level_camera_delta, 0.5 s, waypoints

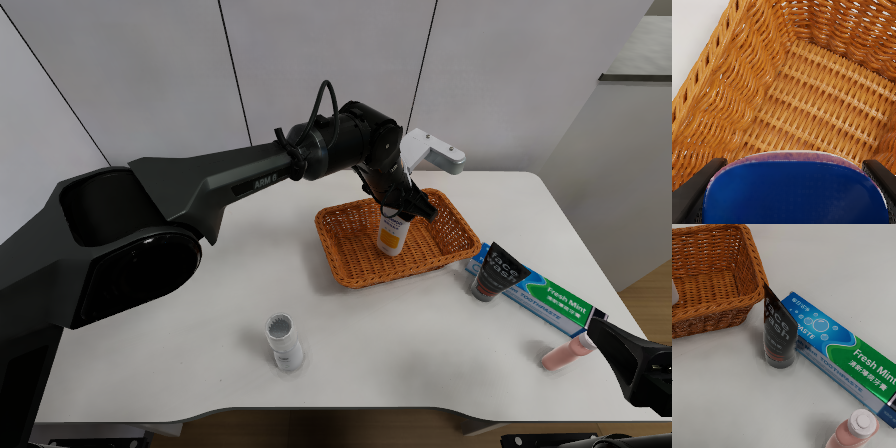R 312 283 110, -3 55 83, 100 1 3, 100. L 121 394 385, 36 87 34, 68 0 -73, 55. Camera 552, 1 76 65, 100 -1 0

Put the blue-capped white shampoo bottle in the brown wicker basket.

R485511543491492499460 L502534505503500498466
